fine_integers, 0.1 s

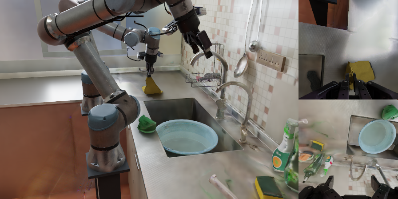R 376 -333 431, 51 0 -86, -1 100 -1, 88. L 373 350 159, 0 35 -94, 5 94 35, 10. Camera -75 -1131 621, 27 88 -38, 96 -29 0
37634,-33275,43106,-212,26048,-101,8758,37324,34977,15857,-858,-30865,-5516,1039

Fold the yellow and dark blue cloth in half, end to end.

37635,-33277,43106,-212,26048,-101,8760,37720,41132,17598,-980,-31445,-62,27
